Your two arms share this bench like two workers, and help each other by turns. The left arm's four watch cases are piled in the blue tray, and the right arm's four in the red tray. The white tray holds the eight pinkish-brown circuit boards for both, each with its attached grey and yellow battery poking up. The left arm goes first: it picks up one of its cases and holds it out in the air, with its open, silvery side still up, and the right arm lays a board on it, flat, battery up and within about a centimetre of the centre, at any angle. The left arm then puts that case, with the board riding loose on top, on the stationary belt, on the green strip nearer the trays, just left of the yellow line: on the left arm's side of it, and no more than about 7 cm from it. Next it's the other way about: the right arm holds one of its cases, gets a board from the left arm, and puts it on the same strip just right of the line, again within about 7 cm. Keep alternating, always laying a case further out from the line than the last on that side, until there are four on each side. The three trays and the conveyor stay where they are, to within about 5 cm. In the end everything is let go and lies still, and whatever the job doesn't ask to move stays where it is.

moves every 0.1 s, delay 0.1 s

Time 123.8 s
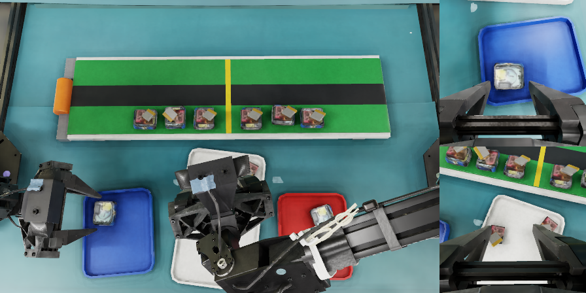C574 R498657283486570570598498521054 L447667270566575499497501400052

R483491490501509503500 L504498500
R488493493501506503500 L504498500
R492495495500504503500 L503499500
R493495497500502503500 L503499499
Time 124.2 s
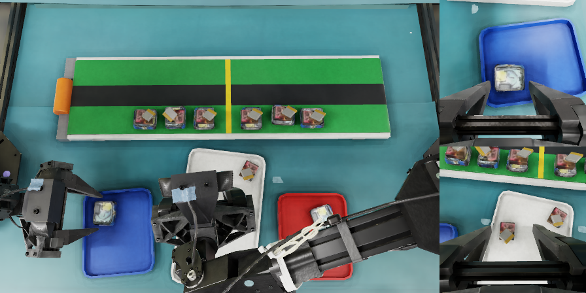C574 R494659281494569572599497511054 L447667270566575500498501400052

R493495497500502503500 L502500500
R494495498500502503500
R494495497500502503500
R494493498501501503500
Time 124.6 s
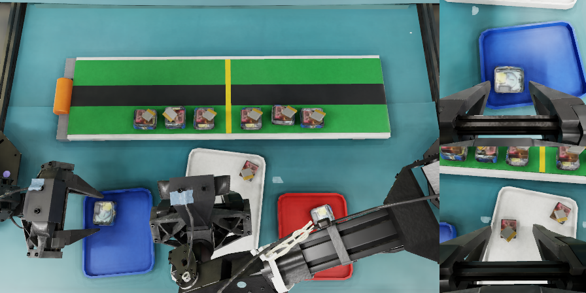C574 R493662280496569572600497508054 L448667270567574500499501400052

R494490499501501503500
R495488498
R495486499
R495486498
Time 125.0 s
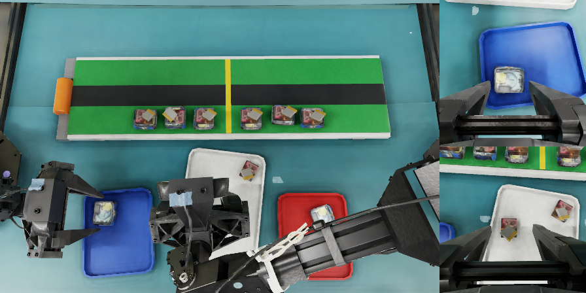C574 R493663280497569572600497507054 L448667270567574500499501400052

R495486499500500503500
R496488499
R496489499
R498492499
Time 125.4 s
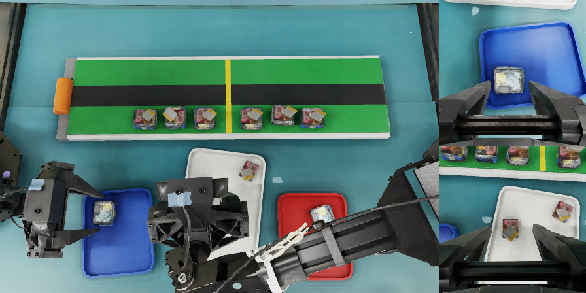C574 R493662280497569573600498506054 L448667270567574500499501400052

R498493499
R499494499
R499496499
R500499500
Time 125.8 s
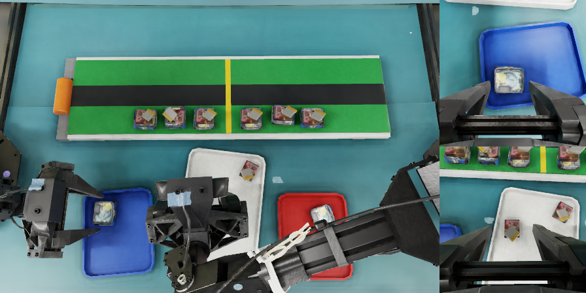C574 R492660280496569573600499507054 L448667270567574500499501400052

hold
hold
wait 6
R500503500500500500484 L500501500500500500460
R501506500500499500484 L500501501500500500460
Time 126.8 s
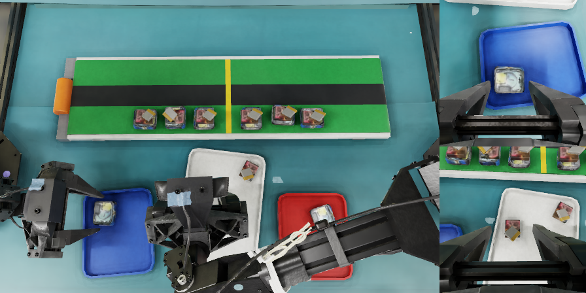C574 R492660280495569573600500507051 L448667270567574500499501400047

R501509500500499500491 L500500500500500500460
R502510501 L499501500500500501460
R502512500 L499500500500500501460
R503515500
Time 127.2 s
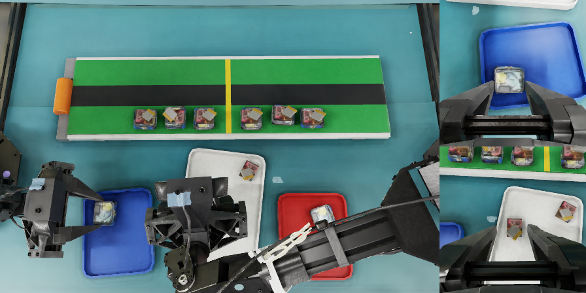C574 R491661280493569572600501508039 L448667270567574500499500400042

R503517501 L501487501499503499490
R505521501 L503475502498505498490
R505522502500501497500 L512471510499508500490
R505521502501501497500 L521474516501511503490
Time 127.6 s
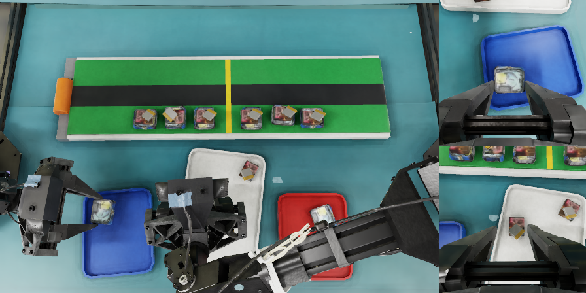C574 R490662279492569572600503508039 L449663271567574496493501400042

R505519502501501497500 L520481516501508503490
R505519502501501497500 L523486517501510504490
R505519502501501497500 L527488517501515505490
R505518502501501497500 L525490518500512504490
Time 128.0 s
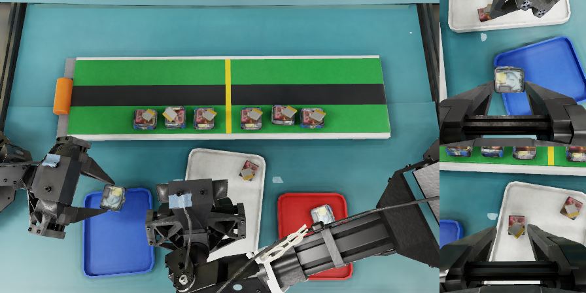C574 R490664279493570571600502508039 L455657276563577491482503402042

R505518502 L525490519497512502490
R505518502 L526489516496515500490
R505517502 L526490518496513499490
R505516502 L523491515496509497490
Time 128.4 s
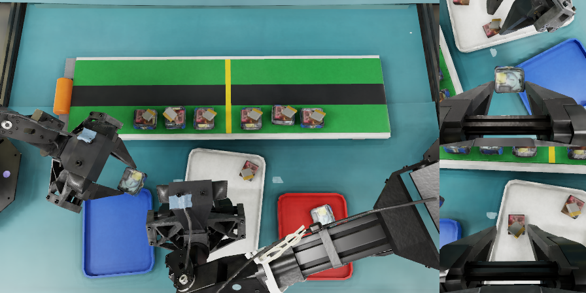C574 R491666279493570572600502508039 L464654284557579478462502407042

R505515503 L519491511496507496490
R505516503 L516492508497505497490
R505515502 L514492507497504497490
R505515503 L512493505498504497490
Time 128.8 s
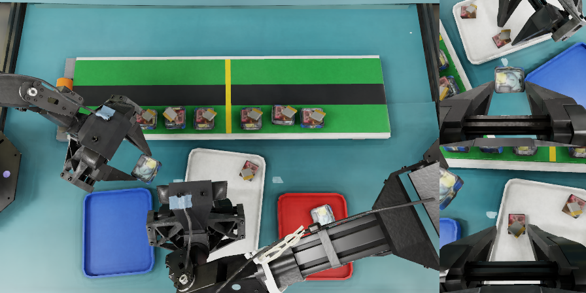C574 R490666279493570571600502508039 L470652288556577471455500411042

R505514503 L510493505498503497490
R505514503 L510493505498502497490
R506515503501501497500 L510493505498502497490
R505515503 L511493504499503497490
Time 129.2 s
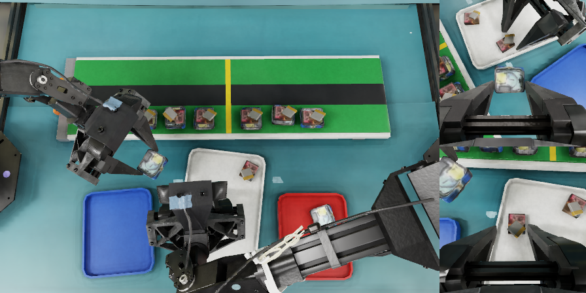C574 R491667279493570571600502508039 L472652290557576468451500413042

R505512502 L508494503499502498490
R503506501 L506494501
R502503501 L504495500
L503496499
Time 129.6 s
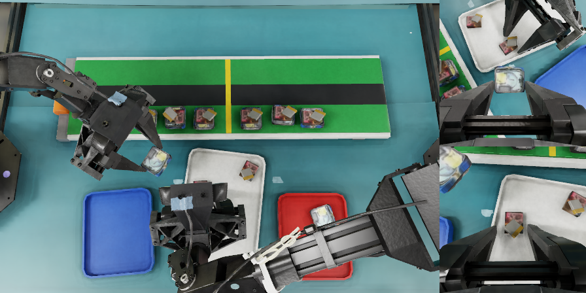C574 R491670279494569572600500508039 L474651291556576467450500414042

R501502501 L504495500
L504495500
L503496500
L502497500
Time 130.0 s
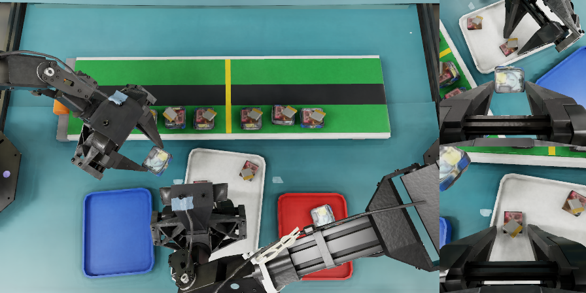C574 R492670280495569572600500508039 L474651291557575467449500414042

hold
hold
hold
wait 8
R500499500500500500461
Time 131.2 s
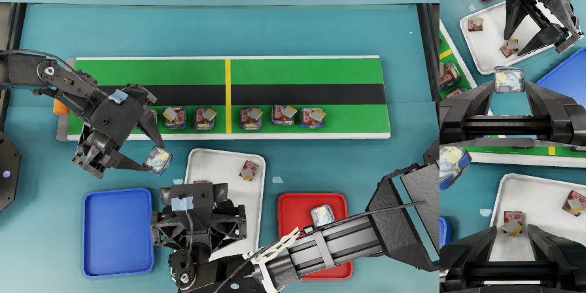C574 R492670280495569572600500508039 L474650291557575466449500414042

R500500500500500500461
R500500500500500500475
R499499501500500500476
R499499500500500500476
R500499499
R499499499
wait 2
R499488499500499500490
R500476500500498500490
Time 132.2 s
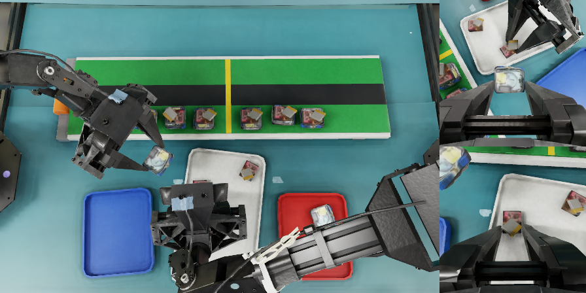C574 R492670280495569572600499507025 L475650291557575466449500414042

R498469500500491501490
R496465500499484502490
R496467501499479502490
R497470500499478501490
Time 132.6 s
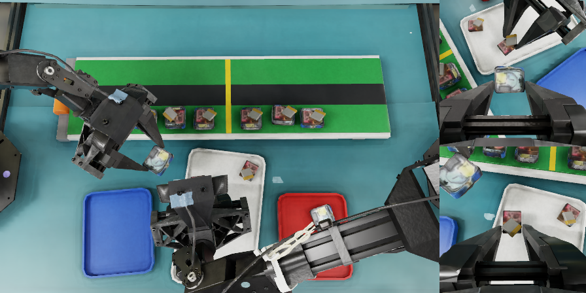C574 R492663280488569571598498519025 L475650291557575466449500414042

R497470499499478501490
R497471500500478501490
R496471502500478502490
R496472503499478502490
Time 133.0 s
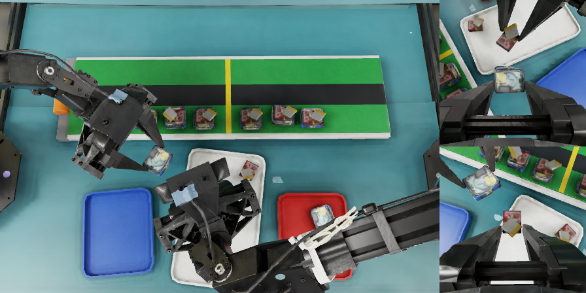C574 R491656280472570566591498541025 L475650291557575466449500414042

R495473505499478501490
R494474508499479501490
R489477510499479501490
R486482511499479501490
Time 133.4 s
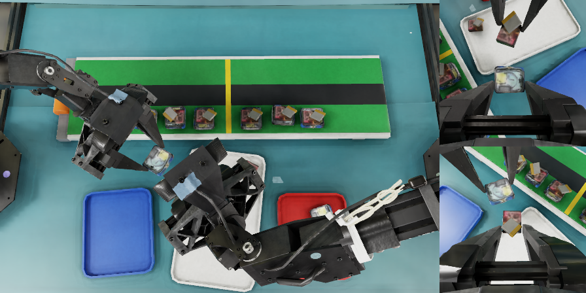C574 R488647281454570554575499566025 L475650291557575466449500414042

R484488512499480501490
R482493513499480501490
R481498512499485501490
R482500512499492502490
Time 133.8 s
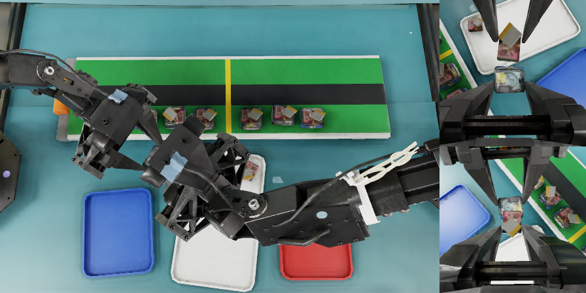C574 R483644284443570543558498581025 L475650291557575466449500414042

R484501509499496502490
R484503506499497501490
R488504504
R492505503
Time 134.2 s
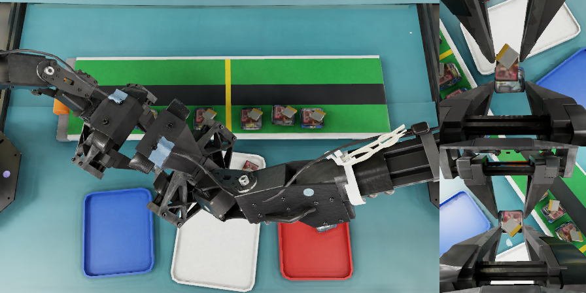C574 R478644288439570538552499586025 L475650291557575466449500414042

R494507501
R495508500
R495508500
R496508501
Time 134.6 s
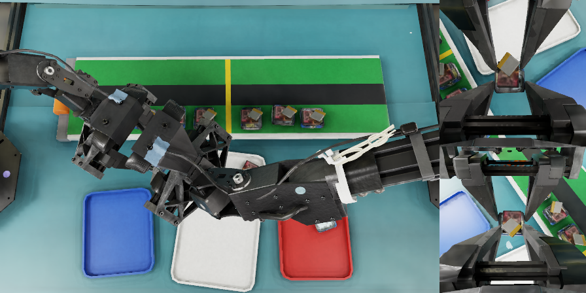C574 R477647288439570537551498586025 L475650291557575466449500414042

R497507501
R497504500
R498503501
R499502502
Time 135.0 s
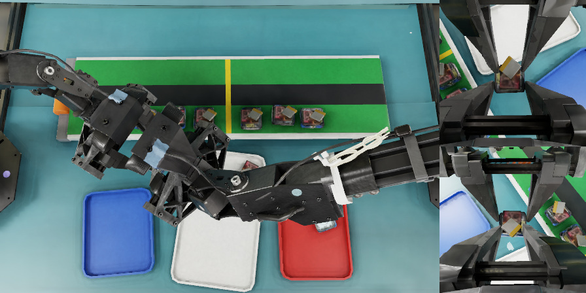C574 R476648288439570537551499586025 L475650291557575466449500414042

R498502501
R498501501
R499502501
hold
hold
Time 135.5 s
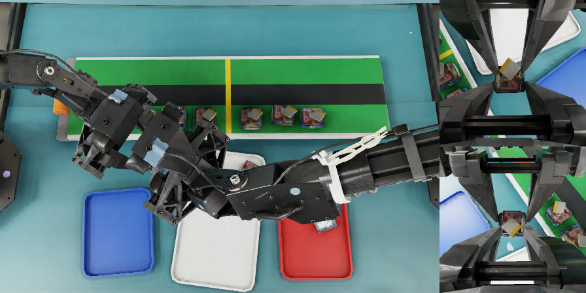C574 R476649288439570537551499586025 L475650291557575466449500414042

hold
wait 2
R500499500500499500534
R500499501500499500534
R500499501500500500527
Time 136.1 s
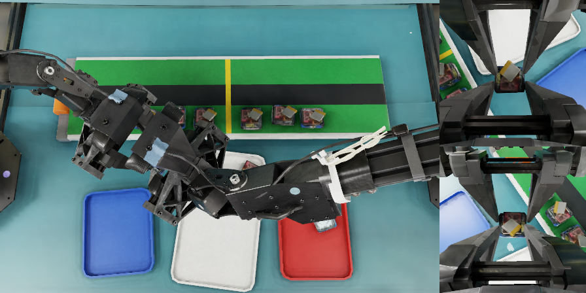C574 R476649288438570537551500586039 L475650291557575466449500414042

R500499500500500500508
hold
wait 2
R510492493
R520485487
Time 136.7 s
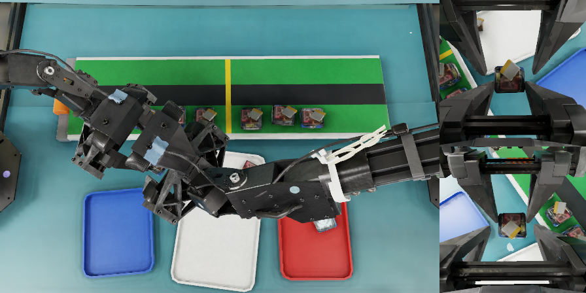C574 R476649288439570537551500586057 L475650291557575466449500414042

R532484484500504500500
R539486479499507501500
R541491478498508500500
R542497481498509499500 L493501505500496500490
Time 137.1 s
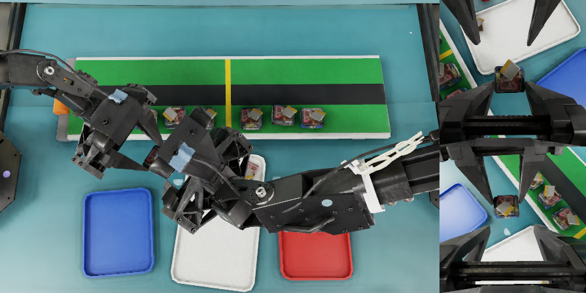C574 R486645285441570540557501582057 L475650291557575466449500414042

R543501484499510499500 L487501510500493500490
R544503486499511499500 L484500515500491499490
R530501489500507499500 L489499511500493499490
R530501490499507499500 L485500512500492500490
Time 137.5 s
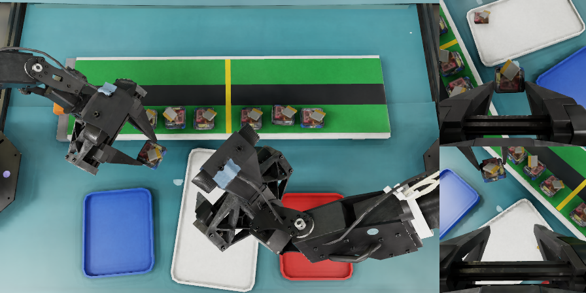C574 R499645280447572545567503574057 L471650294560574470456500410042

R536505490498509499500 L481501515501490500490
R543505487498511499500 L476501519500488500490
R531504489500506499500 L483501514500491500490
R531504489500506499500 L482501513500491501490
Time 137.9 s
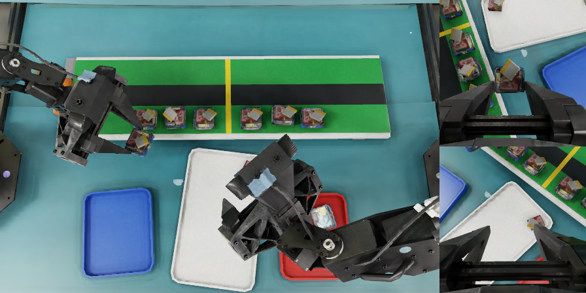C574 R510646276453574549575504566057 L465650300563574478466501406042

R537505490499509499500 L480502515500489501490
R544506488499511498500 L476501520500487500490
R531505490500507498500 L483503514499491501490
R532506491500507498500 L483503513499491501490
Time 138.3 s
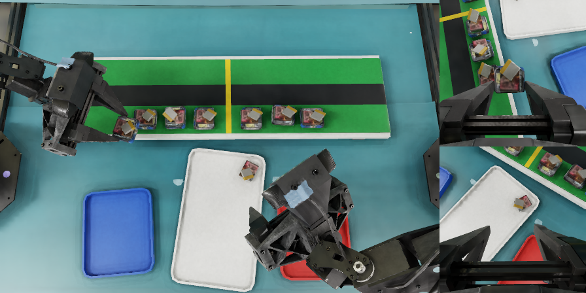C574 R520647273459575552582506557057 L459650306566574487478501402042

R537506491499509498500 L480504514499490501490
R544507489499511498500 L476504519500487501490
R532505491500507498500 L482504513499491501490
R531507493500506498500 L489512508499493501490
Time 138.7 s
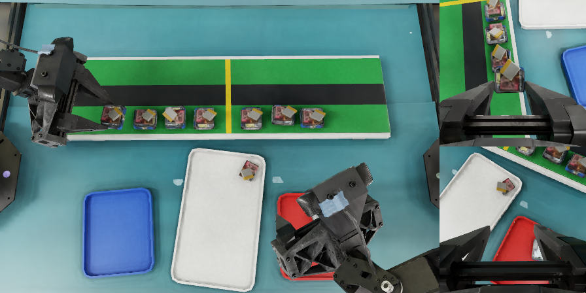C574 R531649269465577554588507547057 L453650311567574495491501400042

R532508494500507498500 L493518504499493501490
R533509494500508498500 L494522504499493501490
R529507494501506498500 L495519504499494501490
R525507496501505498500 L495517502499495502490
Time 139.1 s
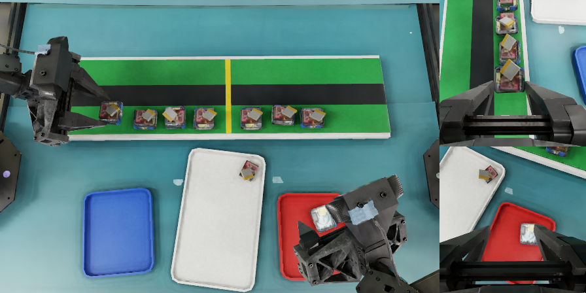C574 R540650266471578555592507539057 L451654314568573500498502400042

R518509498501503498500 L496515501498496502490
R513512499501502498500 L498513499
R510513501 L498512497
R509514501502501498500 L498511497
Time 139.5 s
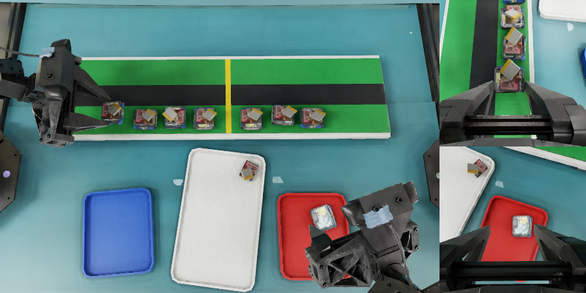C574 R544652265473579555594508534057 L451658315568574503503502400042

R509515502503501498500 L499511497
R509515501502501498500 L499511496
R509514502503500497500 L499510496
R508511502503500497500 L498508495
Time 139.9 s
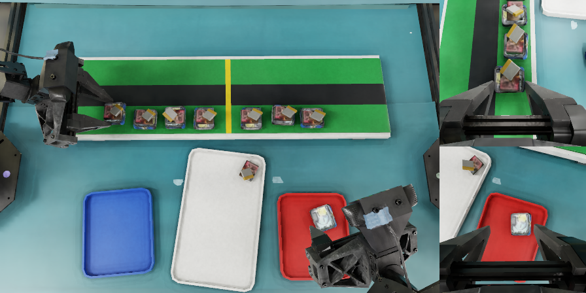C574 R545654265474580555594508532057 L451660315568574503503502400042

R508509503503500498500 L498506494
R508507502502500498500 L498505494
R508507503503499497500 L498504494
R507506502503499498500 L498504494
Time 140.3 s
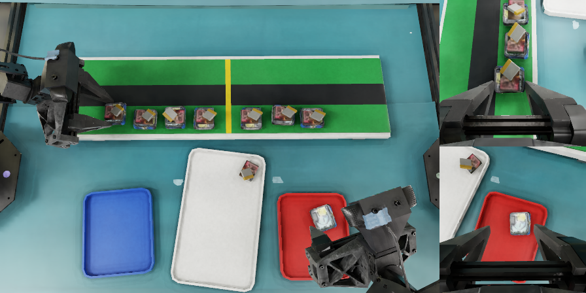C574 R545656265475580555594508532057 L451661316568574504504501400042

R507506503503499498500 L498504494
R505504502 L499503496
R503503502 L499502498
R502502501 L499502498
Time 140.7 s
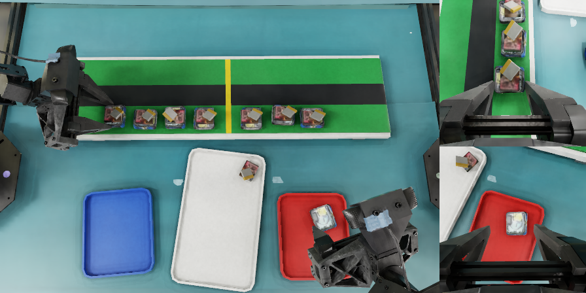C574 R547657265475579556594506533057 L451662314567574503503501400042

hold
hold
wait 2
R500500501500493500500 L500500500500500500520
R499501500500486500500 L500500500500500500520
